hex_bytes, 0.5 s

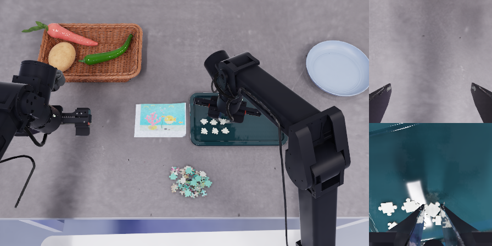R 120 821 384, 0 100 0, 98 0 -20, 17. L -275 709 308, 0 97 24, 100 0 2, 87. Camera 848, 1 91 41, 100 -1 0

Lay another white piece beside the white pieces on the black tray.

8468078567F0804829A3C800800800800800800000
